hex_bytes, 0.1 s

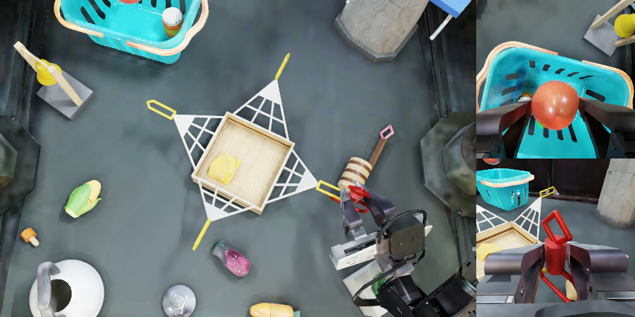R 187 710 155, -32 23 92, 94 1 33, 18. L -185 657 509, -14 96 -25, -99 -13 6, 49. Camera 848, 0 96 29, 100 0 0

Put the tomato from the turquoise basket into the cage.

800800800800800800FFF8877867F28047EE83AE17
